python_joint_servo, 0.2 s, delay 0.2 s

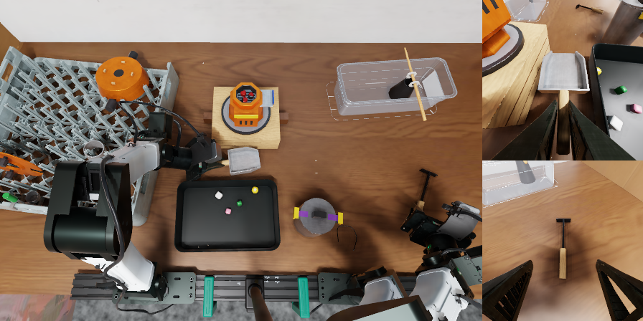R joints -67 55 12 -5 -34 -31, 173 -434 71, 73 -32 -60, -40 -91 0, 89. L joints -3 108 51 -21 55 74, 318 99 44, 9 -82 -56, -99 -12 2, 14. Camera 64 35 789, 33 1 -94, 1 -100 0
right.servo_j([-1.167, 0.953, 0.215, -0.081, -0.593, -0.535])
right.gripper.move(0.089)
left.servo_j([-0.056, 1.883, 0.899, -0.365, 0.967, 1.285])
left.gripper.move(0.014)

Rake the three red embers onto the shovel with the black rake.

right.servo_j([-1.165, 0.947, 0.200, -0.076, -0.586, -0.529])
right.gripper.move(0.090)
left.servo_j([-0.060, 1.868, 0.905, -0.377, 0.955, 1.299])
left.gripper.move(0.000)
